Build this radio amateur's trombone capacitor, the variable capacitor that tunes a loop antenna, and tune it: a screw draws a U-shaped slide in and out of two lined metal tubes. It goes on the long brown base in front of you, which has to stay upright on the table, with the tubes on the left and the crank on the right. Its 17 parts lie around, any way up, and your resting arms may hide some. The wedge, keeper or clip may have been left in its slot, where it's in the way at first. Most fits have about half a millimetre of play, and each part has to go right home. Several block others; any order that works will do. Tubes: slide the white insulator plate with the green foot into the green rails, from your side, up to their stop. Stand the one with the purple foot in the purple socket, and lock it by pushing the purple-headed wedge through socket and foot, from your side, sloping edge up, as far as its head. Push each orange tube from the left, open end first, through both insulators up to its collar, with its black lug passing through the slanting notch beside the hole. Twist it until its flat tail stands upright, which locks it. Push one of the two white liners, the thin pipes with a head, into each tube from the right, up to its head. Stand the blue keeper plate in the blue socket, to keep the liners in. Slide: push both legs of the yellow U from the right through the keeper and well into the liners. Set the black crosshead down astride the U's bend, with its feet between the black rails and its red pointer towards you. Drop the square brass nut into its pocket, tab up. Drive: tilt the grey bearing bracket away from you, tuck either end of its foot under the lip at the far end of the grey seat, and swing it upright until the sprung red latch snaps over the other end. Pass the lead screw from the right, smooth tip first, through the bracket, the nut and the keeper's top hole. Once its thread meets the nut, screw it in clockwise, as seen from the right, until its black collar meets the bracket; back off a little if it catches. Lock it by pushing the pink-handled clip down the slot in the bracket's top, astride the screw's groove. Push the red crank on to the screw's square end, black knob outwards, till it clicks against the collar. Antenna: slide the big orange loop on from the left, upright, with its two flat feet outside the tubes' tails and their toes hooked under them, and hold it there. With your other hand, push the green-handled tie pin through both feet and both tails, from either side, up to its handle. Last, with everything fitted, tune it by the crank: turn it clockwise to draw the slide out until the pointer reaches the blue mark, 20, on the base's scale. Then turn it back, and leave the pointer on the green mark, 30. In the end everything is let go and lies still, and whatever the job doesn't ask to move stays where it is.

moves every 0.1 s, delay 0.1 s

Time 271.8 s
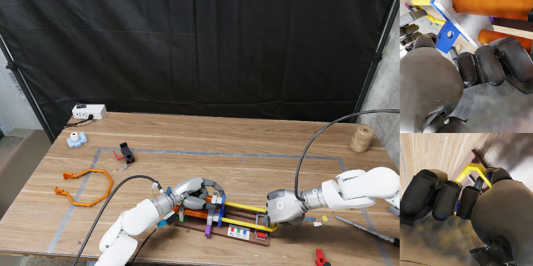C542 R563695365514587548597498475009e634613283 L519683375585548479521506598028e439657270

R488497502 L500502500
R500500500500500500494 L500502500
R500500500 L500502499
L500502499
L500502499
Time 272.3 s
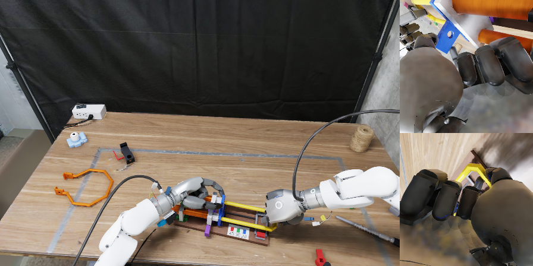C542 R563695365515587548597497474009e634613284 L519683375585549479520506598028e439657270

L500502499
R499498500 L500502499
R500497500 L500502499
R500495499 L500502499
R501494499
R501496500
R502498501e499504499
Re498504499
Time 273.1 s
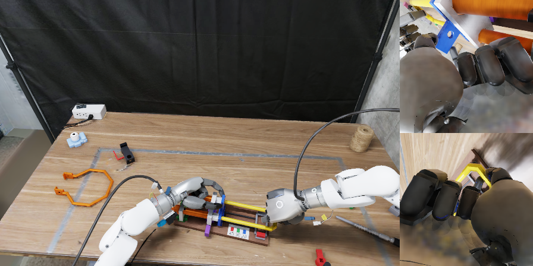C542 R563694365515587548597497475009e634613284 L519683375585549479520506598028e439657270

hold
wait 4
R500501500
R500502500
R500503499
R500503499
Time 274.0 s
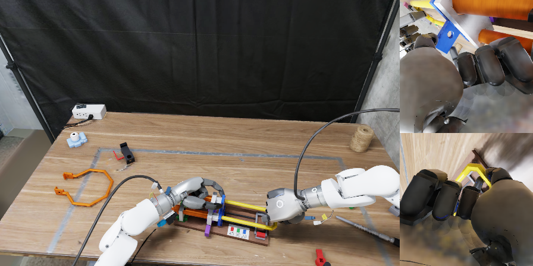C542 R563694365515586548597497475009e633614283 L519683375585549479520506598028e439657270

R499502499
hold
R497500500e497508499
R497500500e496509499
R497499501
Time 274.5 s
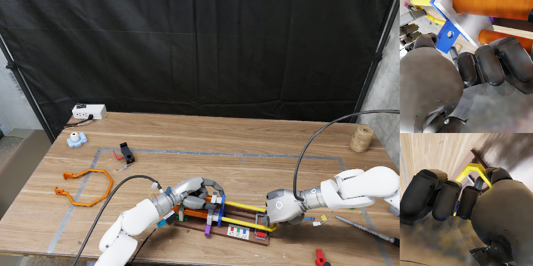C542 R563695365515587548597498475009e633615283 L519683375585549479520506598028e439657270

R498499502
R497500501
R496500501
R498499500
R499499500
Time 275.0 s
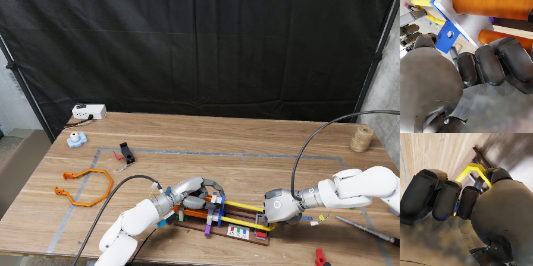C542 R561695365515587548597498474009e632617283 L519683375585549479520506598028e439657270

hold
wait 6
R498500501500499499494
R496499501
R493499502500500499494
R492499502500500499494
